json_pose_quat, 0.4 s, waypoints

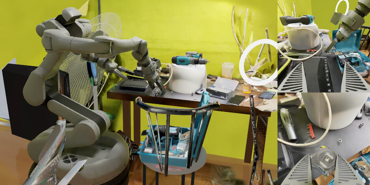R 492 232 247, 22 47 -86, 91 -42 0, 79. L 274 266 313, 92 2 -40, 2 -100 1, 119. Camera 1015 -1608 932, -32 88 -34, 94 34 0
{"right": {"position": [0.492, 0.232, 0.247], "rotation": [0.143, -0.812, -0.518, -0.227], "gripper": 0.079}, "left": {"position": [0.274, 0.266, 0.313], "rotation": [0.001, -0.837, -0.013, -0.547], "gripper": 0.119}}

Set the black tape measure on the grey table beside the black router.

{"right": {"position": [0.492, 0.233, 0.243], "rotation": [0.142, -0.812, -0.519, -0.227], "gripper": 0.073}}
